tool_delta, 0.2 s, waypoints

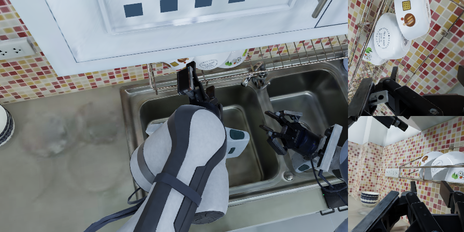R 264 862 354, -86 -40 33, 42 -17 89, 40. L 63 664 386, 3 29 96, -56 -79 26, 86. Camera 1113, 0 92 39, 100 0 0

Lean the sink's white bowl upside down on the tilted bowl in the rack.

R500500500500500500499 L502503494501501499499
